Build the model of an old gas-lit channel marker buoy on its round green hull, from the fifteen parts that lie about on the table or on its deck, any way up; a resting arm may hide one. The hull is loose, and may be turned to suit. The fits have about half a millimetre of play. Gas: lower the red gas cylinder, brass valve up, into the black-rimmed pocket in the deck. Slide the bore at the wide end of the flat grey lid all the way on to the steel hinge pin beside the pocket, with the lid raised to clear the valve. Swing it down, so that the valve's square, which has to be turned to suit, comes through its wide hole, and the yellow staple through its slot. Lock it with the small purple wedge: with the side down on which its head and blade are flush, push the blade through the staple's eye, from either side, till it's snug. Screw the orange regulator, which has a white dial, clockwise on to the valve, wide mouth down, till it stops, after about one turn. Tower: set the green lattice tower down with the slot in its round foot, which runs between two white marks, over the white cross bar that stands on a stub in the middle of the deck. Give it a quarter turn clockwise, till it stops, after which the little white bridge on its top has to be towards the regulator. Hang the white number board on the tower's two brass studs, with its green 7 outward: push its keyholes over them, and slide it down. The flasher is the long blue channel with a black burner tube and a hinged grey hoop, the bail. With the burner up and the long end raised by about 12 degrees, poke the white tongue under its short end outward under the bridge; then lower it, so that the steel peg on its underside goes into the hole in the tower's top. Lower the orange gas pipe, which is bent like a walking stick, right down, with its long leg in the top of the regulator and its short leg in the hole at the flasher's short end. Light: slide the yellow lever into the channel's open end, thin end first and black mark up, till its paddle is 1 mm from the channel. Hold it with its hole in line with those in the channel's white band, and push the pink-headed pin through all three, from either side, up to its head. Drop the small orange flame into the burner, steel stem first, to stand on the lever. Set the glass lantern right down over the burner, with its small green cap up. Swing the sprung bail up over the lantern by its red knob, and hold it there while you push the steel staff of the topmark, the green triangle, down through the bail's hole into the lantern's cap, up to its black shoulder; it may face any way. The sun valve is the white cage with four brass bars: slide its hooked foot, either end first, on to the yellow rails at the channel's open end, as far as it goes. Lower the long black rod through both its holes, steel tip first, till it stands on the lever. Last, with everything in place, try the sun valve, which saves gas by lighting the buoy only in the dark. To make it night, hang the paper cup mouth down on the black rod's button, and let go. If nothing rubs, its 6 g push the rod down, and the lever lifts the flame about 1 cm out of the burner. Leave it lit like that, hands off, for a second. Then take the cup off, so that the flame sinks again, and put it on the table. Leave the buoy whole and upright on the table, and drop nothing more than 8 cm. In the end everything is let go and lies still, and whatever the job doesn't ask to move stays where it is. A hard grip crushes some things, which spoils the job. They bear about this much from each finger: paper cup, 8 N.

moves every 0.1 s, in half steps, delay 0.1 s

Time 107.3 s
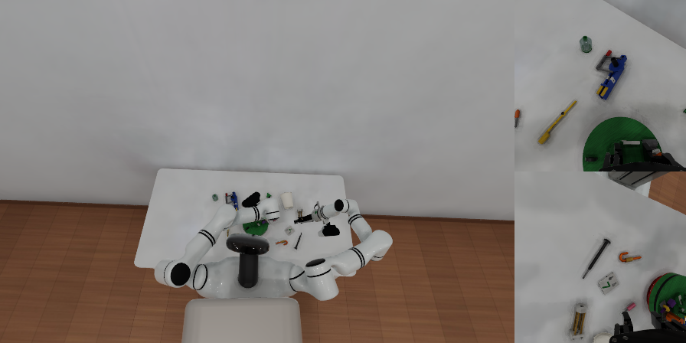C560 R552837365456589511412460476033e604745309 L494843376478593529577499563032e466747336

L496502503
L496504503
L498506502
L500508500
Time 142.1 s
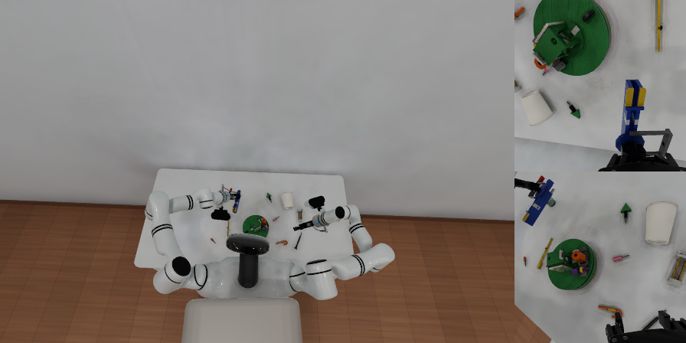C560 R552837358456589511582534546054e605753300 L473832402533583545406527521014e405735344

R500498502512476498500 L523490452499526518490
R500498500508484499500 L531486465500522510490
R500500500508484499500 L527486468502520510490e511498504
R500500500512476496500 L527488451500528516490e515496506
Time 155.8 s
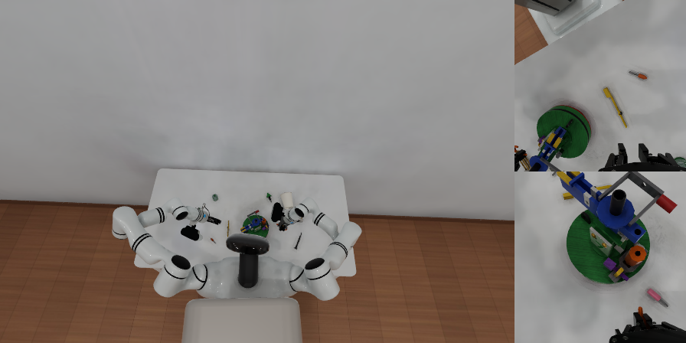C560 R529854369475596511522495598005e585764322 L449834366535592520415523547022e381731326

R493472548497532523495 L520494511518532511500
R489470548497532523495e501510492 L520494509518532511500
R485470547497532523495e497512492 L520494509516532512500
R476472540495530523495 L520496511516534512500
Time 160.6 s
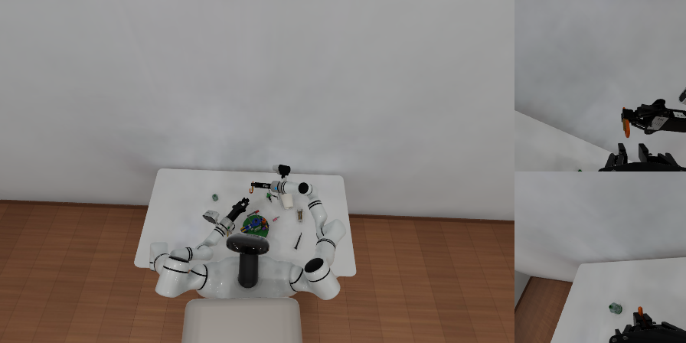C560 R491818410427557537568566533005e570769329 L486822392558509581563433462022e400781308

L512496512504500501500e515512492
L509504509502502500500
L507504509504502499500
L505498505
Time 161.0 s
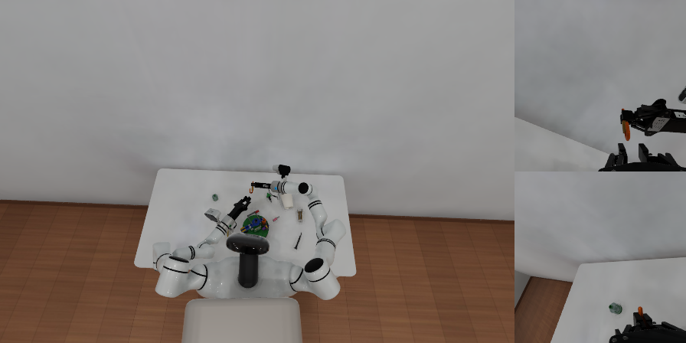C560 R491818410427557537568566533005e570769329 L488822394559507581563434460022e402782308

L504496501
hold
hold
L508498513
L516496524500498500500
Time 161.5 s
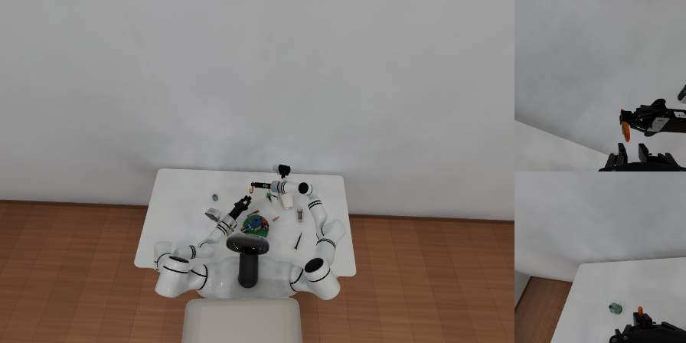C560 R491818410427557537568566533005e570769329 L488822395559506581563435458022e403782309

L515496520
L514500514
L510502515
L510500515
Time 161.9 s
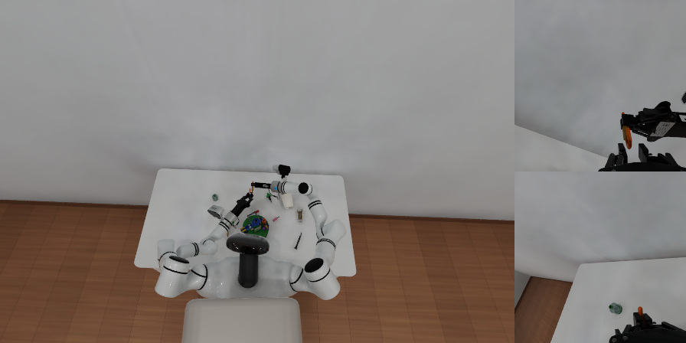C560 R491818410427557537568566533005e570769329 L491821399558506581564435459022e406783311

L510502513
L506502511
L507502509
L508500511
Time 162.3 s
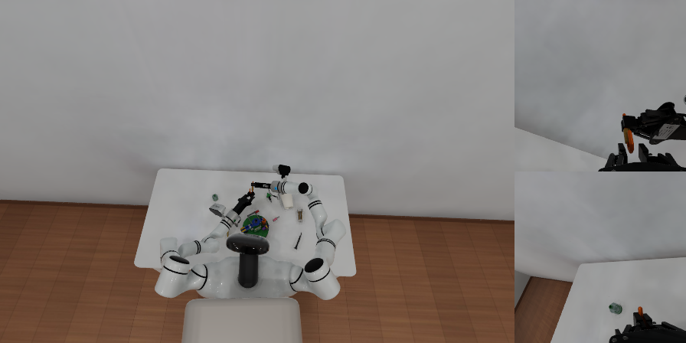C560 R491818410427557537568566533005e570769329 L493821401558506581564435459022e408783313

L505500509
L501500504500498500479
L500502502500498500479
L500502500500500500491
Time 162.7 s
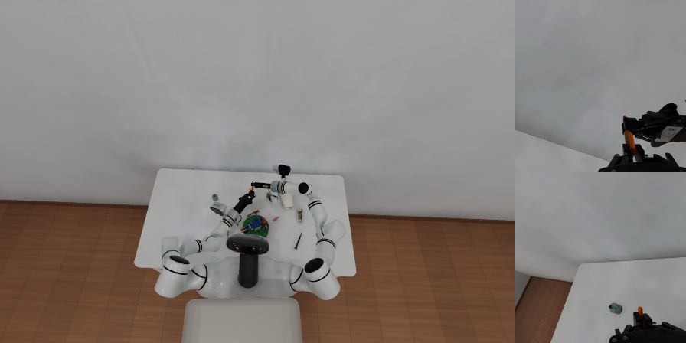C560 R491819410427557537568566533005e570769329 L493821402558506581564435459008e410783314

L500500500500500500495
L500500500500500500495
L500500500500500500495
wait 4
R500500500500500500514
R500500500500500500511
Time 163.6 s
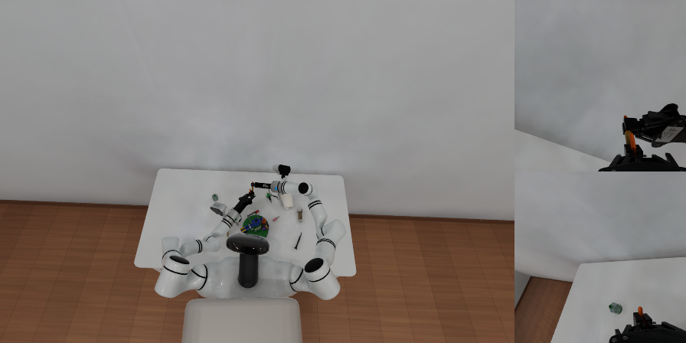C560 R491819410427557537568566533006e570768330 L493821403558506581564435459006e410783314

R500500500500498500508
hold
hold
hold
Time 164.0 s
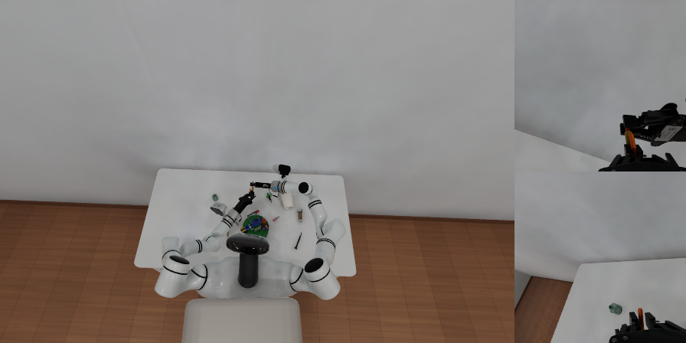C560 R491818411426557536568566534015e569768330 L494821402558506581564435459006e410783314

hold
hold
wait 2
R523482488
R545466477
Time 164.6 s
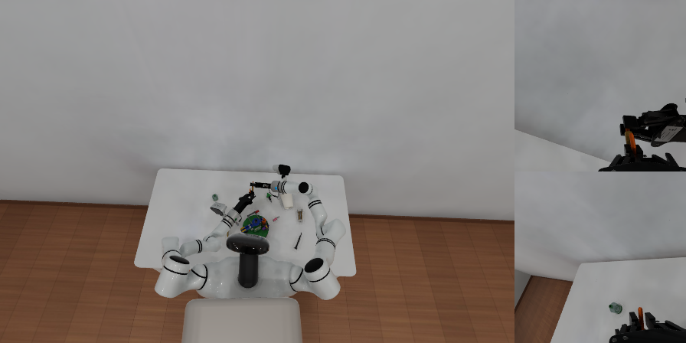C560 R492818410426557536567566534015e570768329 L494821402558506581564435459006e410783314

R540478486
R541502478501498492500
R549512460502492488500
R556514459502492486500
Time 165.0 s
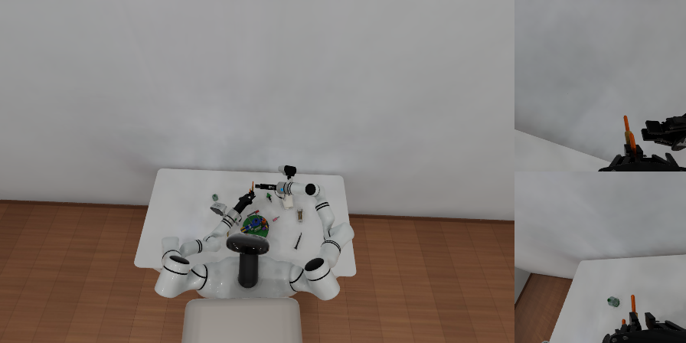C560 R499815405427559535568564535015e577767326 L494821402558506581564435459006e410783314

R558520459500492486500 L502498498491500493495
R556524455502490484500 L503494495482500487495
R556526455502492484500 L499492496480500487495
R554524455502490484500 L497494494480500487495
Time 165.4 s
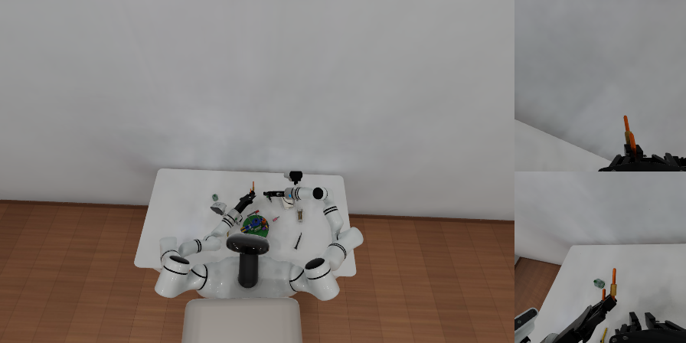C560 R510818396431566531572556541015e585766320 L494820402559509580559428465006e408782313

R556524453502490484500 L499494494478500485495
R556524453502490484500 L499496496478500487495
R556526453500488484500 L499496494480500487495
R556526453500488486500 L501496492480500485495
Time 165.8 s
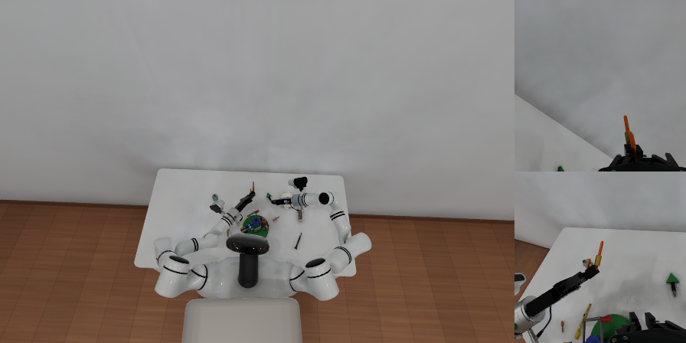C560 R521823386437573526574547548015e591765315 L495819401560516578551417477006e404781312

R554522455500490486500 L503496491480498487495
R554524453500490486500 L503496491480498487495
R556524453500488486500 L504498487478498485495
R555526451498490484500 L502498490478498487495
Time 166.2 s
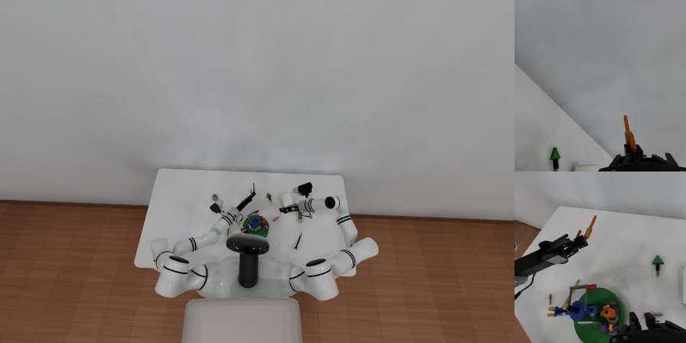C560 R531828377442579521574539555015e596763309 L496818399561521576542410491006e402780312

R554524453498490486500 L504498487478496487495
R554524453500486486500 L506498487478496487495
R554524453498488486500 L508498487478496487495
R553524451498488486500 L504498489480496489495
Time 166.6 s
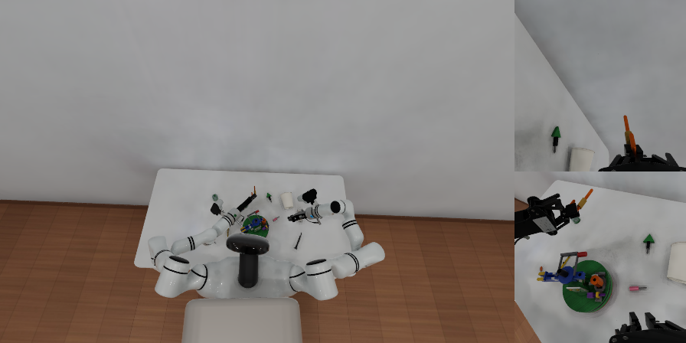C560 R541832368449584516572532561015e599761304 L497819395562528573533406508006e400778313

R555524451498488486500 L506498489480496487495
R553524451498488486500 L506498489480496489495
R532514473499494492500 L508498485476494486495
R511504490 L509498482471492484495
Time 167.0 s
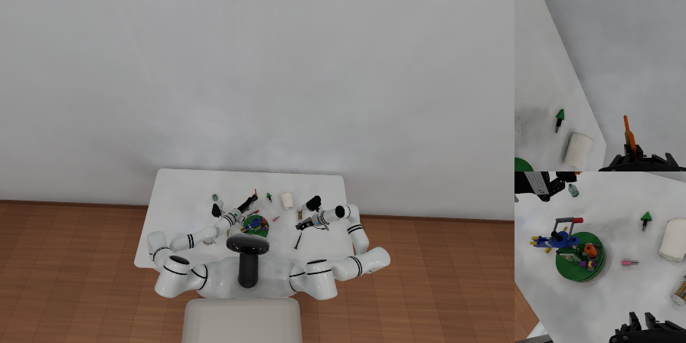C560 R551837359455589511569527567015e602759299 L499819392563534570523406524006e398775317

L509500478469492484495
L511498480469492482495
L509500480467492485495
L509500480467490485495
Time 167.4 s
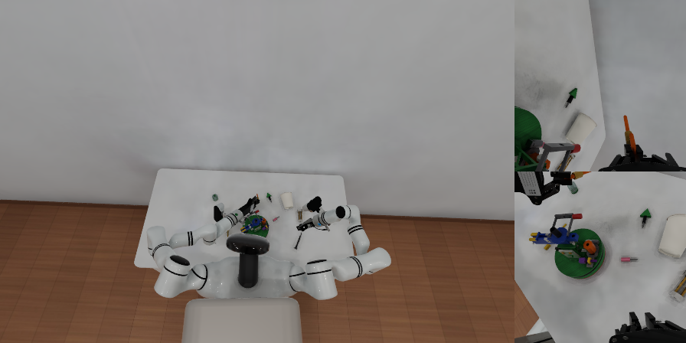C560 R552837359456589511569526567015e602758299 L501819388563542565509413548006e398771321

L509500480469490484495
L511500480469488484495
L511500480470488486495
L513502480468488487495
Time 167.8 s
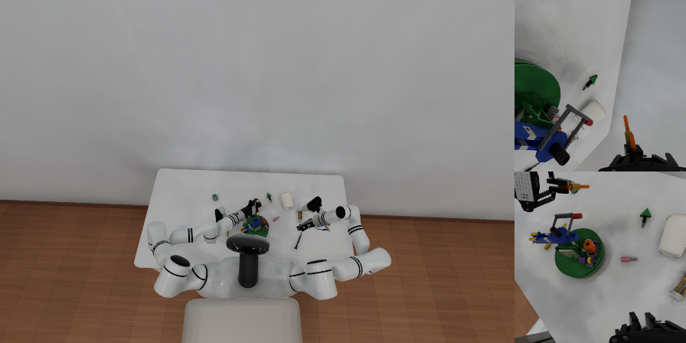C560 R552837358456589511569526567015e602758299 L503820383564550559495426568006e399768325

L511502480468488489495
L509502480470488488495
L511502480468486487495
L509506480468486489495
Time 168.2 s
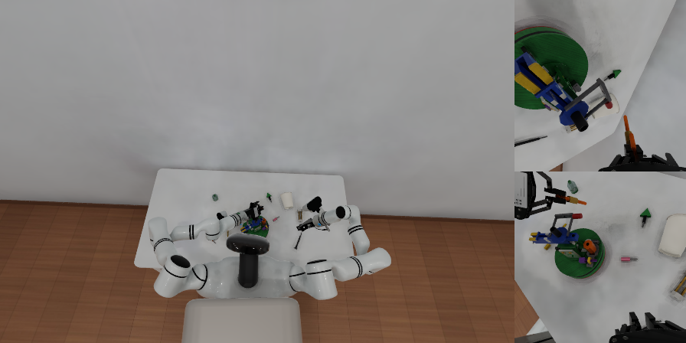C560 R552837358456589511569526567015e602758299 L506820378563557552481446582006e400766328

L509508482470486488495
L510510484468484489495
L508514487468484491495e513486518
L506516489469484493495e513486518
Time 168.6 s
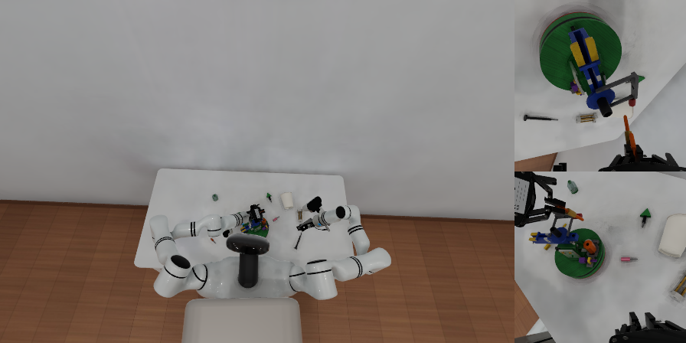C560 R552837358456589511569526567015e602758299 L507822375563563545467470589006e402765330

L503520493469484495495
L503522493469482493495
L505522493479488495495
L504518497490494498495
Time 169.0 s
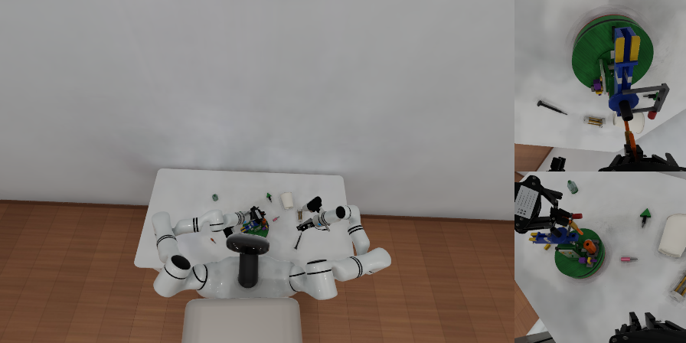C560 R552837358456589511569526567015e602758299 L508827373561569538455492589006e405764333

L504514497493498497495
L502514498496498499495
L500516498496496499495
L502516498496496499495
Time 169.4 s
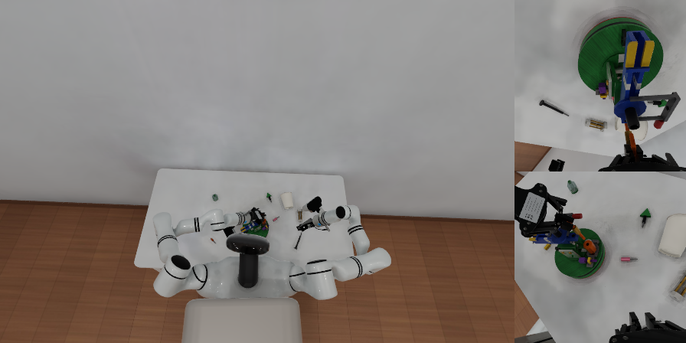C560 R552837358456589511569526567015e602758299 L508830373561570536452497588006e405765333

L502516498494498499495e503498504
L502508498e503494506
hold
hold
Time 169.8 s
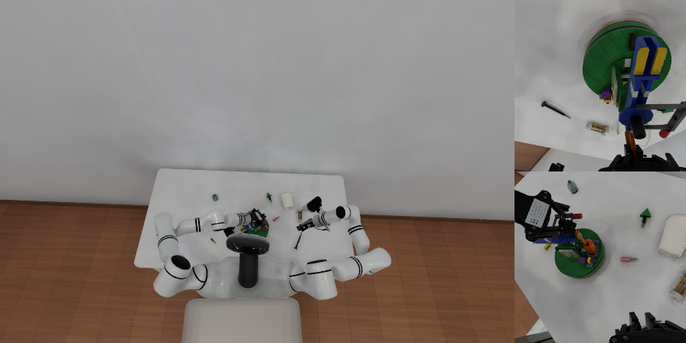C560 R552837358456589511569526567015e602758299 L509832372561571534451500587006e406765333

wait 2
L500506502502504502495
L500510502502508502495
L500510500
L500506502
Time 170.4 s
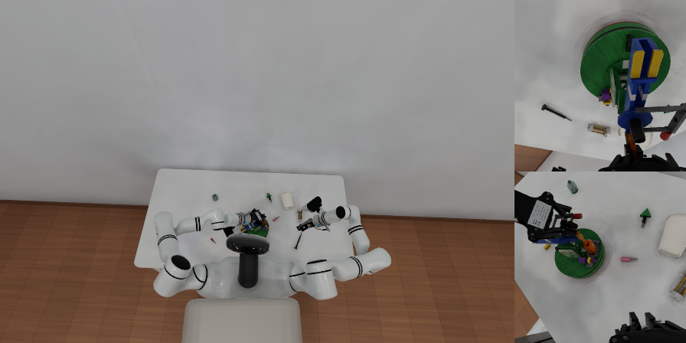C560 R552837358456589511569526567015e602758299 L509834372562571533454499589006e406764333

L500506498
L502506498
L502508498
L502510498
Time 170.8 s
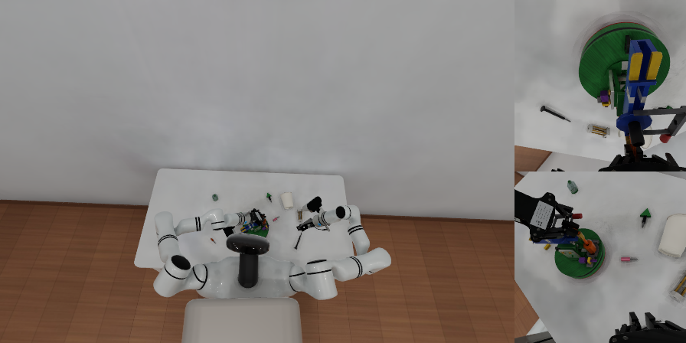C560 R552837358456589511569526567015e602758299 L509835373562571533454499589006e406764333

L500512498
L500512498
L500506498
hold
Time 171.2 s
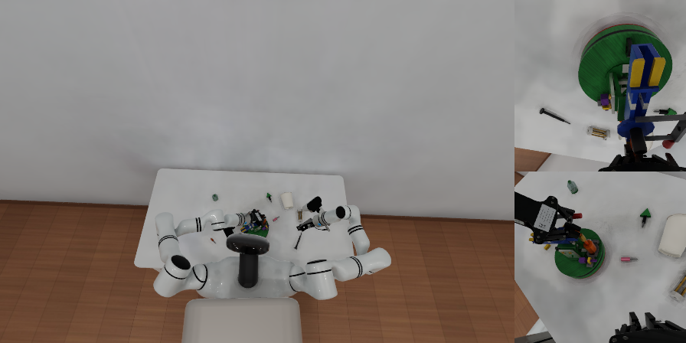C560 R552837358456589511569526567015e602758299 L509837373562571533454499589006e406765333

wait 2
L500502498500500500514
L500500498500500500510
L502500500500500500507
hold
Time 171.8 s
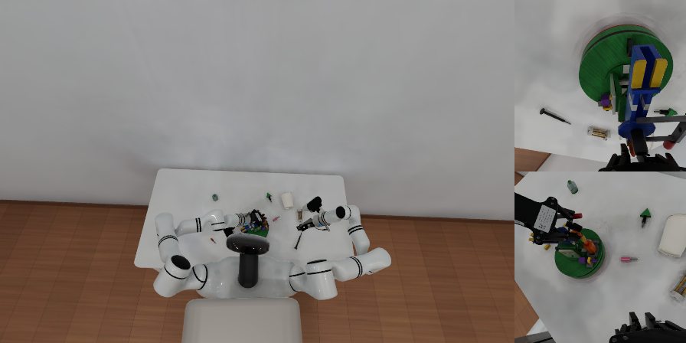C560 R552837358456589511569526567015e602758298 L509837372562571533454499589015e406765333

hold
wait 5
R473510496505506495484 L485482494498498500500
R445520494509510493484 L470464486
R428520491512506496494 L462460488496498501500
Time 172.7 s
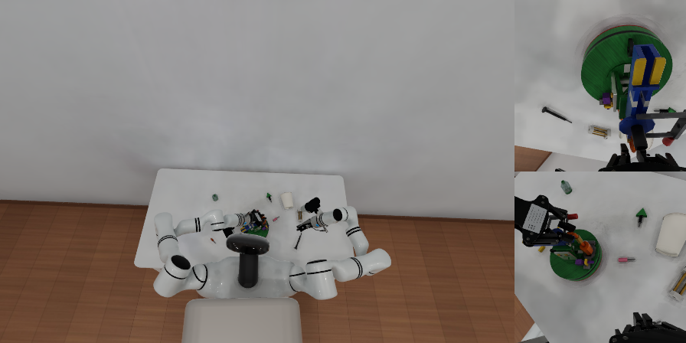C560 R549839358459590514573523564003e602760297 L508834371562571533454500589015e405764333

R431520496514508496500 L450464491488492504500
R428522493514508496500 L443460495483488505500
R424520493512508496500 L439456495481488505500
R426518495512508498500 L429472497484490504500e456426501
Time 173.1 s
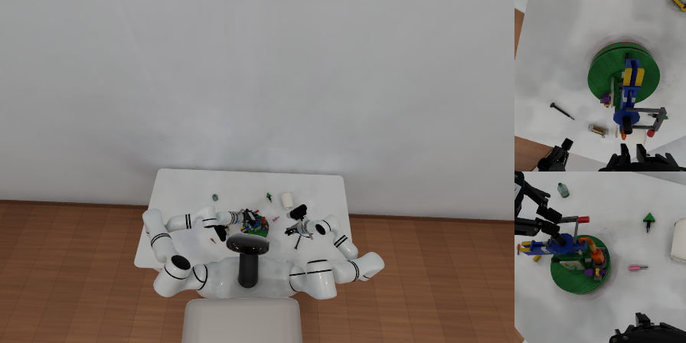C560 R536844357465590525579514560000e598767295 L498825368560575529449508585015e397755333

R426516495512506498500 L424488495486492504500e452434487
R428518491512508496500 L420496496486490504500
R448510494508506499500e450548487 L449496498492492501500
R448510494506506499500 L449498498492492501500
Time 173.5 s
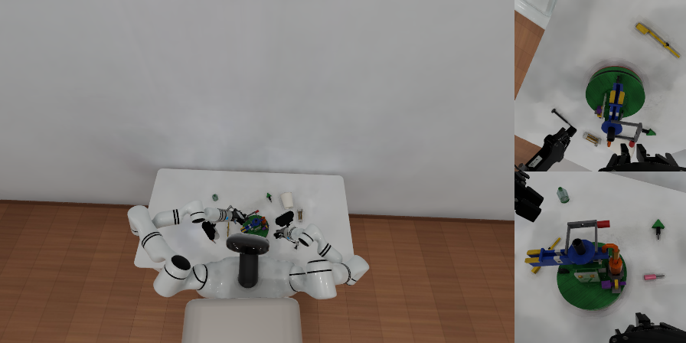C560 R523848356470589534583506556000e588779293 L484823367556579524443515581015e388743331

R445520496510510497500 L438498491488492502500
R426520491510508498500 L422500494486490504500
R453512495506506499500 L447500496492492501500
R470520505 L447504498492490501500
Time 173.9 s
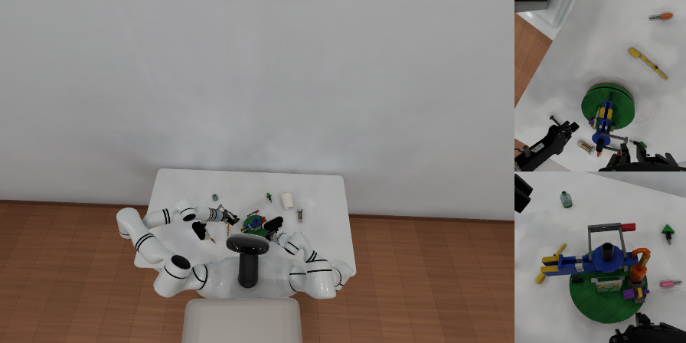C560 R513851355474587542586501551000e576787290 L473823365554582521440520577015e382736327

R482534513502504498500 L436506492488490502500e478466475
R478538513 L422508494486488504500e477466471
R481522509 L449502498490492503500
R493508505 L448510494490490503500
